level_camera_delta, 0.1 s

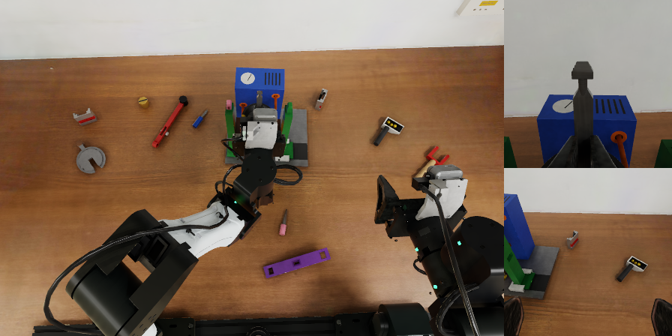R 266 523 186, -5 36 93, 100 0 5, 79. L 19 577 358, 2 0 100, 100 -1 -2, 11. Camera 787, 1 93 37, 100 -1 0

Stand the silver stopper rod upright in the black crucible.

R500500500500500500499 L499504499499500501489
